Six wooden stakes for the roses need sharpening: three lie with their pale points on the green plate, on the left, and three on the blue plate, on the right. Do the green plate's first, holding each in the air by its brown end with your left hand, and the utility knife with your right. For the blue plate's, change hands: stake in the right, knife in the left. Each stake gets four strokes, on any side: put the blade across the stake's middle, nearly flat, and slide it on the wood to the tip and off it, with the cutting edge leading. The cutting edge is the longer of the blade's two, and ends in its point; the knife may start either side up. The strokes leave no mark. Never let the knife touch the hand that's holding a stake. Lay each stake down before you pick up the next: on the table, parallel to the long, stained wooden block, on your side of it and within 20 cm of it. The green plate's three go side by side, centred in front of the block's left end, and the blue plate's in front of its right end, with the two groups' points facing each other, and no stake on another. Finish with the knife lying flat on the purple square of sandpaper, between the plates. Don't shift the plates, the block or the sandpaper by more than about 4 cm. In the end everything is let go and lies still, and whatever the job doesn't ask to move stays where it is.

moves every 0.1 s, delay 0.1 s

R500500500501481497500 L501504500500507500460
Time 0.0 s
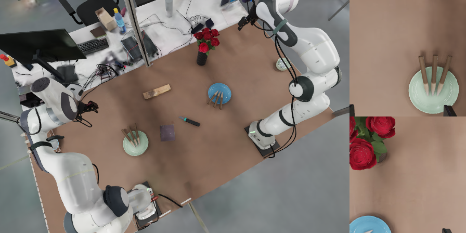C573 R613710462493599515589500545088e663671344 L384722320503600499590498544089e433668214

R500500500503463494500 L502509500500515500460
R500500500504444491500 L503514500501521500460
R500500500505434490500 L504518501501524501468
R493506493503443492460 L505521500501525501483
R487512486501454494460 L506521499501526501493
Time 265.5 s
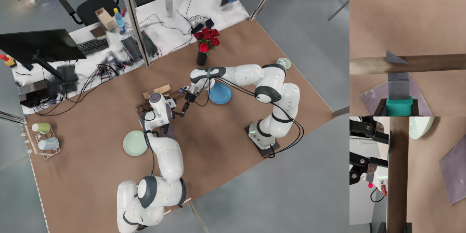C573 R514791341457535417511594534019e624690353 L489795339518598496592482465026e489690228

L465508520
L471508518
L466507519
L462506520
L467505517
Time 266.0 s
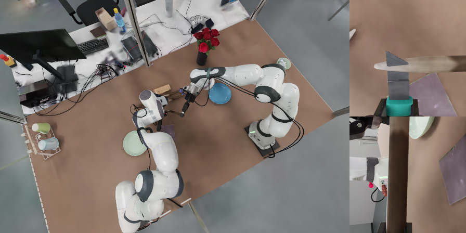C573 R514791341457534417512594533019e624690353 L475797345518598497592482465026e486691235

L475490510
L484475503
L493474500499503500490
R502502500 L512475494
R502503500 L528480487
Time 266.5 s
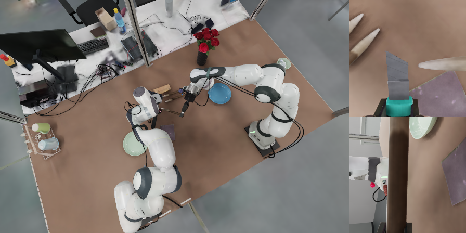C573 R514790340457534416511594533019e624690353 L468793347516599497592483465026e485691237

R502503500 L541483481
R502503500 L533487482
R502503500 L534491480498500498490
R502502501 L533494480498499497490
R502502501 L536496480498499497490
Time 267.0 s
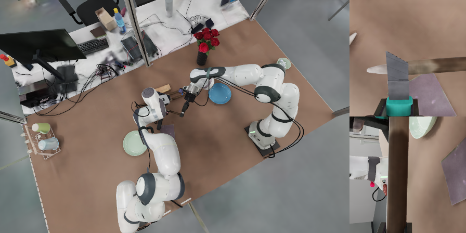C573 R514790340457534416511594533019e624690353 L482790343515599496591485462026e488691230

R502502501 L539498481498499497490
R502502501 L538499483499499497490
R501502501 L533499486500499497490
L527500489500498496490
L520500492500498496490
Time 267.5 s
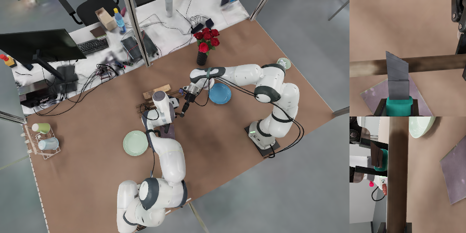C573 R514791340457534416511594533019e624690353 L494791338514599495591485462026e491691225

L513502496499498496490
L508505500499498496490
L506507502500498495490
L505508504500498495490
L504507504500498496490
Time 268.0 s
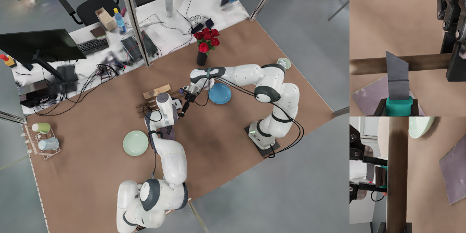C573 R514791341457535417511594533019e624690354 L498792336514599495591485462026e492691224

L504506505500499496490
L504506505500499496490
L505506506500499496490
L504506506500499496490
L504506506500499496490
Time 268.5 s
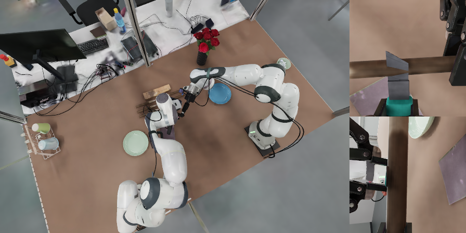C573 R514792341457535417511594533019e624690354 L498794337515599495592484463026e491691225

R500498499 L504505506500499497490
R500497499 L504504506
R500500500 L500500500500500500490
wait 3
L499502501
L499504502
L488505506
L478505510
L465507515
L455509519
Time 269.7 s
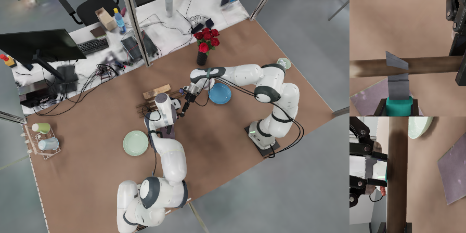C573 R515792341457535417511593534019e624690354 L495795338515599495592484465026e491691226

L463509516
L463510516
L464510518
L470510516
L466509519
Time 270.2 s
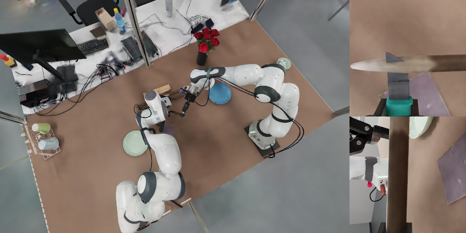C573 R515792341457535417511593534019e624691354 L481797343516599496592484465026e488692233

L462508520
L468507518
L469495513500503499490
L472483507500503497490
R508500499504499499490 L476470500500503495490
